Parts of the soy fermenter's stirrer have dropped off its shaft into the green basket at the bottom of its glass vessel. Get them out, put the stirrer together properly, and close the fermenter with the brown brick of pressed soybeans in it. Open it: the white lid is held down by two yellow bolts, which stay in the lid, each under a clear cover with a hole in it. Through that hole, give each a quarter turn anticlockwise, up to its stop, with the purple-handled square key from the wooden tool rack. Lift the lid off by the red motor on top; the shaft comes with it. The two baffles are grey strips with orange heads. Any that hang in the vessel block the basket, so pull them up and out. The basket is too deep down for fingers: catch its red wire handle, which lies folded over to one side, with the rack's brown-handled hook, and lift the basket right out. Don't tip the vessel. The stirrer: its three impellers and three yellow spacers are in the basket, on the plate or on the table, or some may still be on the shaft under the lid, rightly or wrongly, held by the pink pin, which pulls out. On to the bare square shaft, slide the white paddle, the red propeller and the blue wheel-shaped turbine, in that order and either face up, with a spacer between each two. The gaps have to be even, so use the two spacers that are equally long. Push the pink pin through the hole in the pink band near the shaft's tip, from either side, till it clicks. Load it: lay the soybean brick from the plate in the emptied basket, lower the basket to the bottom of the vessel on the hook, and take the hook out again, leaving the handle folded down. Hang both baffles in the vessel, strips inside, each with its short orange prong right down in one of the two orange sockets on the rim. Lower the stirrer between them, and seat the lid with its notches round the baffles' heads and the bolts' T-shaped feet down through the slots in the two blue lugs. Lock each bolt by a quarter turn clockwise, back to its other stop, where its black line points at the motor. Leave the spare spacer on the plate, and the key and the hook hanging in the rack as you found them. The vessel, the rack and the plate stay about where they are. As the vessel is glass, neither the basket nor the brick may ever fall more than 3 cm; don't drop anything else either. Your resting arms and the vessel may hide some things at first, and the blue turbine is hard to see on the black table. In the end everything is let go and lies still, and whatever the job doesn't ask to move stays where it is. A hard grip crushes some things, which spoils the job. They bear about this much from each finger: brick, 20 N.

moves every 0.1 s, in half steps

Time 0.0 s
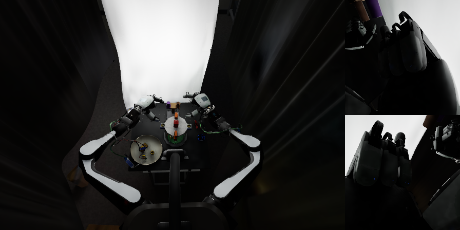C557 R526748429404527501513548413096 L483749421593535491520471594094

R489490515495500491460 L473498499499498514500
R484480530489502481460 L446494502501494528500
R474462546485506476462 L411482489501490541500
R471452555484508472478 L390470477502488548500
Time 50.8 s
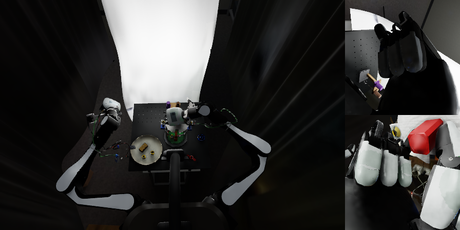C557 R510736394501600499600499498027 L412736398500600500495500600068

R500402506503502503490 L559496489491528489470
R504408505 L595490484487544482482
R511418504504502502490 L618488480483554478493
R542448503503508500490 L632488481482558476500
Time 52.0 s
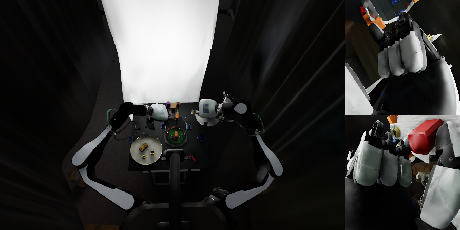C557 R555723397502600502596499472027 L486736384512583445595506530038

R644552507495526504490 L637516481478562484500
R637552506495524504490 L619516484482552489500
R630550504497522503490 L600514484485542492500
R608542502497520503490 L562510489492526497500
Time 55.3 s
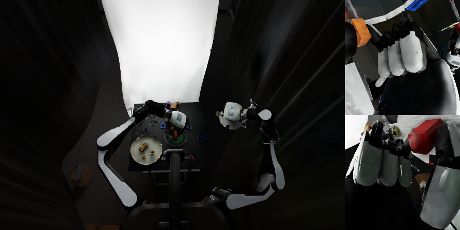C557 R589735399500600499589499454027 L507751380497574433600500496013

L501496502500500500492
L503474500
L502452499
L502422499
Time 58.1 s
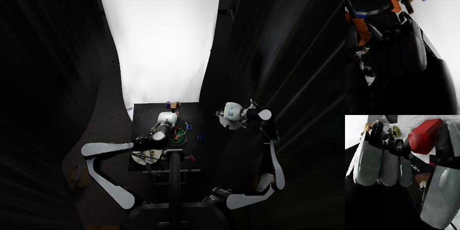C557 R589735399500600499589499454027 L505734377565576500503498600013

L494568502
L494538505
L494516502
L495502504
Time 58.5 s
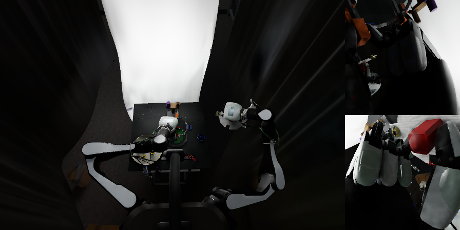C557 R589735399500600499589499454027 L506743376564577496505500600013

L495498504
L497500503
hold
hold
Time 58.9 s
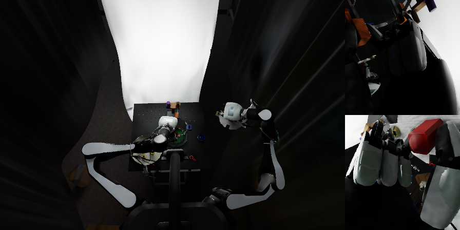C557 R589735399500600499589499454027 L505743376564577497505500600013

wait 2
L497498505502510496492
L492496509503518492492
L489496509502512493492
L490498506
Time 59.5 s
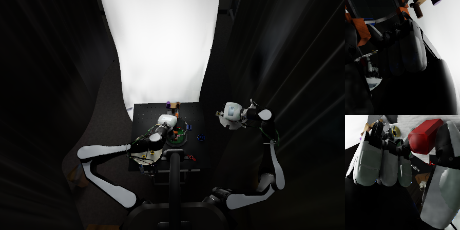C557 R589735399500600499589499454027 L505742378567574493512498599013

L493500504
hold
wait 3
L502504496
L500508494
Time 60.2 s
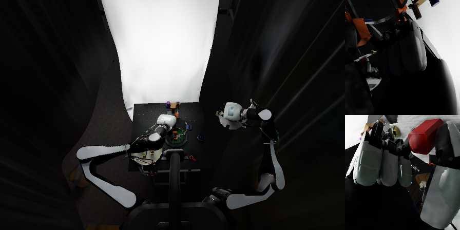C557 R589735399500600499589499454027 L504742378567574493512498599013

L502512496
L500512497
L500514497
L500514500
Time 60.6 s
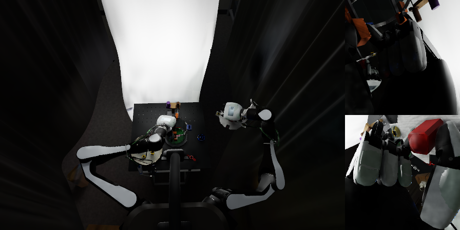C557 R589735399500600499589499454027 L504744378567574494512498599013

L500510500
L500504497
L500504497
L500504497
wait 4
L499510498
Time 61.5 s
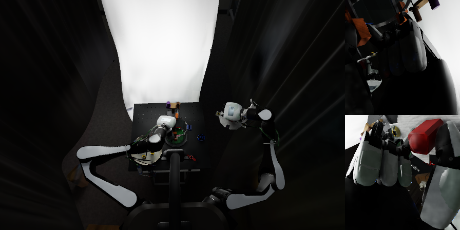C557 R589735399500600499589499454027 L504745378567574494512497599013

L499520498
L500528497
L499534496
L498532494494502505492
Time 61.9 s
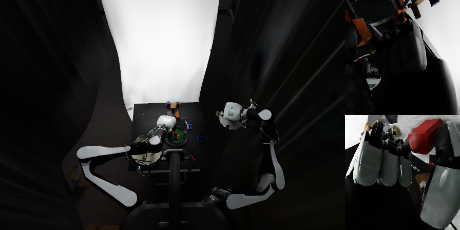C557 R589735399500600499589499454027 L505745379569572497512493599013

L496530490492502507492
L495530488491500505492
L494530490490500506492
L495530488490500506492
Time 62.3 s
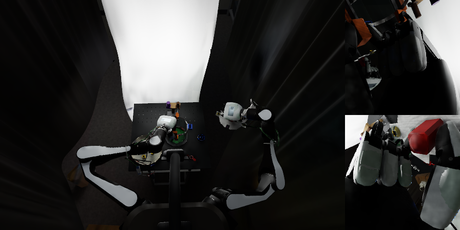C557 R589735399500600499589499454027 L505745379569572497512492599013

L495528488490500506492
L495528488490500506492
L495530488490500504492
L495530488490500504492
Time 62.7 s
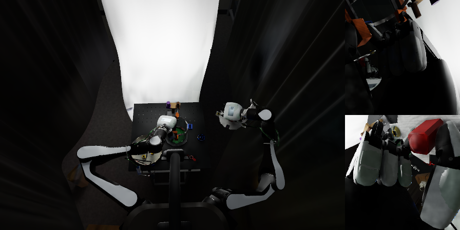C557 R589735399500600499589499454027 L505745380569573498512492599013

L494530490490500506492
L492530488490500506492
L494528487490500506492
L494530487490500506492
L495530488488500505525
L495528488488500505525
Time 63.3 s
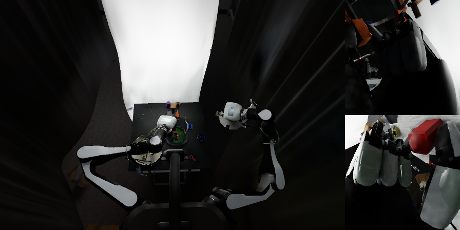C557 R589735399500600499589499454027 L504747379568573495512496599017

L494530487488500505517
L500502503503500500511
L503494503503502500508
L501496502500500500506
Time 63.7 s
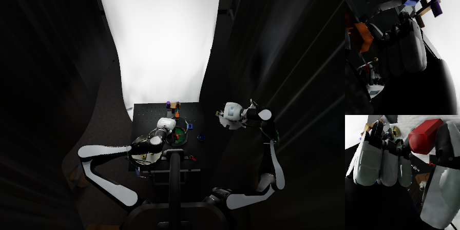C557 R589735399500600499589499454027 L504750378566575493512499599026

L501496502500500497505
L501496502502500499505
hold
L498476501
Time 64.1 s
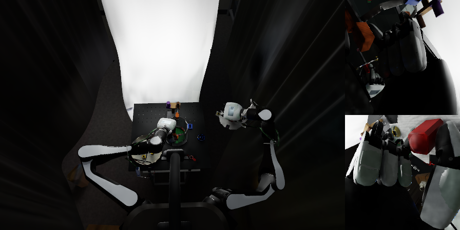C557 R589735399500600499589499454027 L504750377566575492513499599027

L498454501
L501438504
L501436504
L501460504
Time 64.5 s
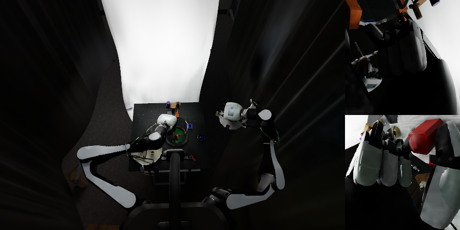C557 R589735399500600499589499454027 L504740378566575492513499599027

L501482504
hold
hold
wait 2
L493492517503516503506
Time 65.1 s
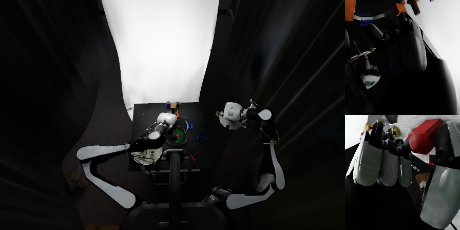C557 R589735399500600499589499454027 L505739378565575491516499599027

L489484533507532508506
L486472554512540505506
L480468568515544505505
L483472565511542504500
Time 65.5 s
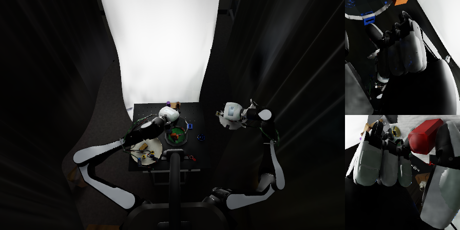C557 R589735399500600499589499454027 L502736385552582476548495588029

L488476563510538502500
L494482558510534502500
L499488554510532502500
L506494540507526502500
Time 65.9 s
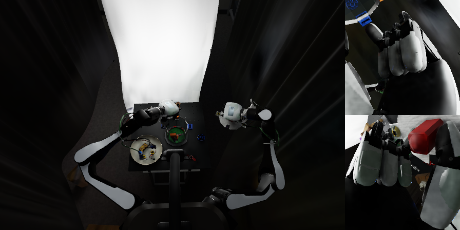C557 R589735399500600499589499454027 L500734393542585469568493573029

L508498530506516500500
L507502523504516502500
L507502520503518503500
L508508528505526506500
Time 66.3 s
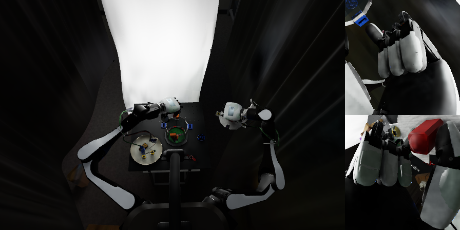C557 R589735399500600499589499454027 L501733398535588467580491560029

L512514535507534508500
L516516539505538509500
L517518541506542510500
L520518538508544512500
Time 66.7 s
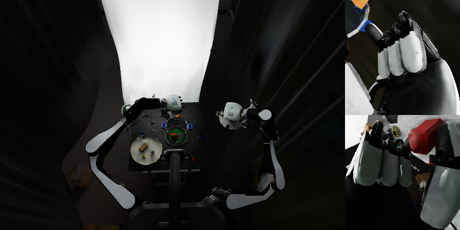C557 R589735399500600499589499454027 L503736406519592466594492533029

L523518536505544512500
L524518534505542512500
L526516533506542510500
L527514525504536507500
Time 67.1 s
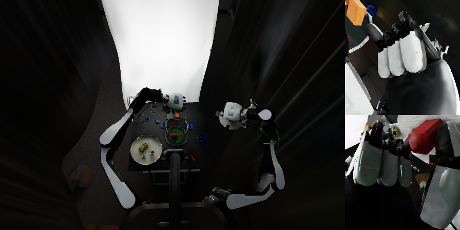C557 R589735399500600499589499454027 L504738413503595469600498505029

L525512520501530507500
L520506511500518506500
L517502501498506501500
L511500498
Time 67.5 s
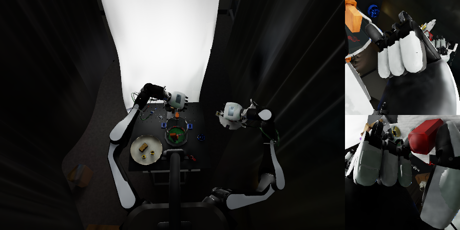C557 R589735399500600499589499454027 L506739415498595469600500495029

L504502499
hold
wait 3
L512516492
L519532486501502502500
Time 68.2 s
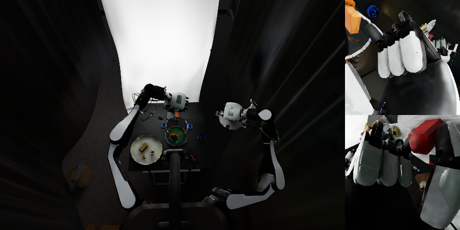C557 R589735399500600499589499454027 L508741415498595470600500495029

L518544484
L512546487
L503540495
L500536497
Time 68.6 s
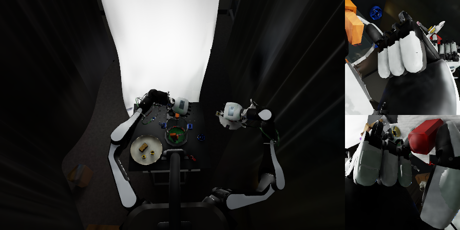C557 R589735399500600499589499454027 L511749413497595470600501493029

L497520500
L497508500
L497504500
L497504500
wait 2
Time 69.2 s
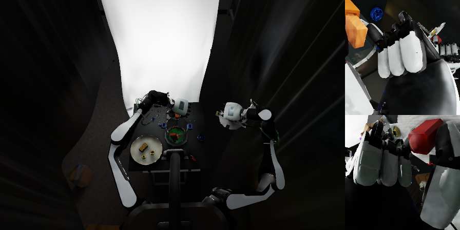C557 R589735399500600499589499454027 L511750413498595470600500494029

L498502501500500500468
L498502501500500500468
L498500501500500500482
L500498500500500500492
